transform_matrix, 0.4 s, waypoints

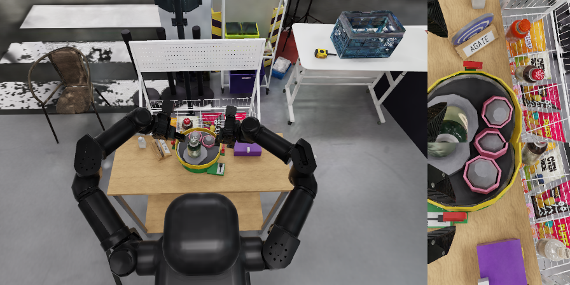R 555 -100 250, 26 6 -96, -15 -98 -10, 35. L 564 153 294, 34 -4 -94, -16 -99 -1, 88. Camera -147 -31 1361, 54 -1 -84, -2 -100 1
right matrix: 0.956 -0.145 0.256 0.555 -0.165 -0.985 0.059 -0.100 0.244 -0.098 -0.965 0.250; gripper: 0.035
left matrix: 0.927 -0.161 0.339 0.564 -0.156 -0.987 -0.044 0.153 0.341 -0.012 -0.940 0.294; gripper: 0.088

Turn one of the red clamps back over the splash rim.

right matrix: 0.956 -0.146 0.255 0.559 -0.165 -0.985 0.058 -0.100 0.243 -0.097 -0.965 0.231; gripper: 0.036
left matrix: 0.955 -0.149 0.255 0.587 -0.148 -0.989 -0.026 0.160 0.256 -0.013 -0.967 0.281
